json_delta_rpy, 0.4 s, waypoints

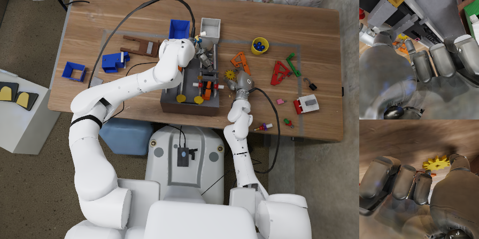R 557 -172 9, 40 32 -86, -66 75 -3, 45, tips -65 -134 237, -63 -192 239, -29 -143 139, -8 -144 134, 11 -149 126. L 507 -47 199, -34 -21 -92, 93 4 -35, 22, tips -62 151 219, -62 182 221, -33 153 124, -12 156 120, 8 161 112. Camera 107 43 1037, 20 2 -98, 8 -100 0

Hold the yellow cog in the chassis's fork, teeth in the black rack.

{"right": {"position": {"x": -2.1, "y": -5.8, "z": 24.1}, "rotation": {"roll": -0.5, "pitch": 0.6, "yaw": -0.6}, "grip": 0.00, "thumb": {"thumb_x": 0.0, "thumb_y": 0.1, "thumb_z": 0.0}, "index": {"index_x": -0.3, "index_y": -0.8, "index_z": 0.1}}, "left": {"position": {"x": -0.1, "y": 0.0, "z": -0.1}, "rotation": {"roll": 0.0, "pitch": 0.1, "yaw": 0.0}, "grip": 0.25, "thumb": {"thumb_x": 0.1, "thumb_y": 0.3, "thumb_z": -0.1}, "index": {"index_x": 0.1, "index_y": -0.3, "index_z": -0.1}, "ring": {"ring_x": 0.0, "ring_y": 0.0, "ring_z": -0.1}}}
